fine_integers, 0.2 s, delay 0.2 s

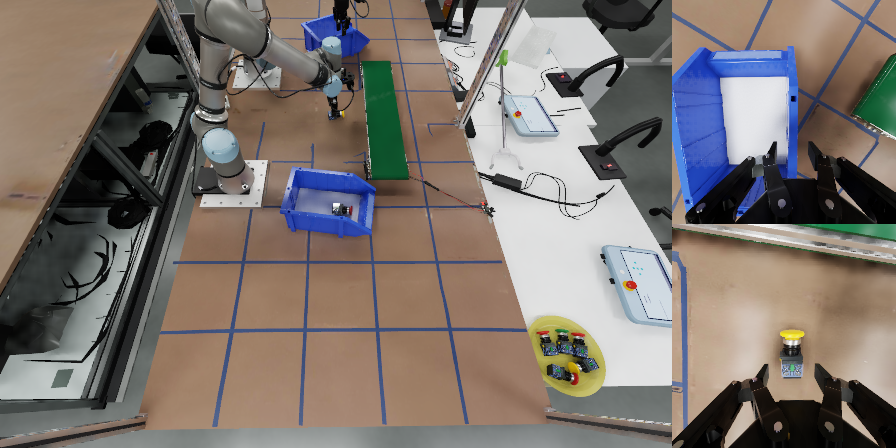R 401 36 44, 0 0 -100, 17 -99 0, 70. L 448 515 152, 0 -1 -100, 50 -87 1, 50. Camera 408 -1133 1016, 1 49 -87, 100 -1 0
40076,3559,4384,31276,2599,-6,6985,44819,51519,15249,30307,8047,-9,5020

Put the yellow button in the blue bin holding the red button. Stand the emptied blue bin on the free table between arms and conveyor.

40094,3436,2559,31257,2560,-40,6615,44821,51522,13403,30307,8055,-16,4642
